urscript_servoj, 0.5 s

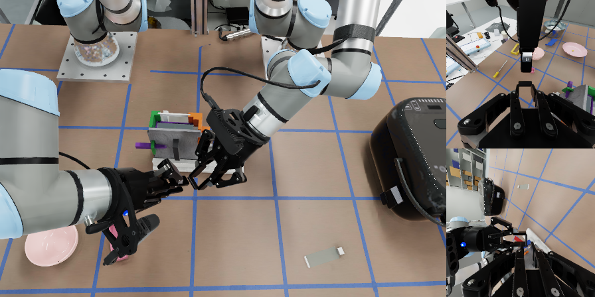R joints 94 -56 60 -70 -50 -35, 618 -29 281, -36 61 -71, 36 -61 -71, 19. L joints -97 -104 -109 -24 56 41, 595 10 251, 36 -62 -70, -86 -51 0, 31. Camera 826 17 823, -47 7 -88, 2 100 7
servoj([1.6385, -0.9771, 1.0427, -1.2219, -0.8795, -0.6186]) # right
rq_move(200) # right
servoj([-1.6965, -1.8122, -1.9033, -0.4275, 0.9742, 0.7230]) # left
rq_move(166) # left

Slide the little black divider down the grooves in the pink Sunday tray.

servoj([1.6673, -0.9858, 1.1131, -1.3045, -0.8751, -0.5845]) # right
rq_move(205) # right
servoj([-1.6965, -1.8122, -1.9033, -0.4277, 0.9752, 0.7230]) # left
rq_move(255) # left
